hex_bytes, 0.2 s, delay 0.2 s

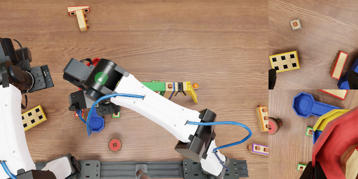R -79 691 179, -7 100 5, -25 -7 97, 3. L -306 689 243, -9 95 29, 95 -1 31, 85. Camera 910, 2 95 31, 100 -2 0

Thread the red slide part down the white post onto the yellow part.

80180580E800800800FFF80080080080080080015D
